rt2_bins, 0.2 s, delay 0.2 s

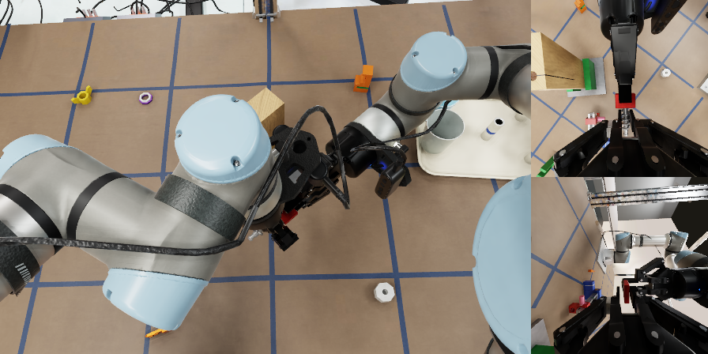R 388 -37 212, -63 77 -8, -4 7 100, 22. L 363 -6 216, 9 -11 -99, -79 -61 0, 17. Camera 170 -22 809, 41 3 -91, -2 -100 -4

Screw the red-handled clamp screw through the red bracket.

0 128 128 128 128 127 128 255 128 128 128 128 128 128 254
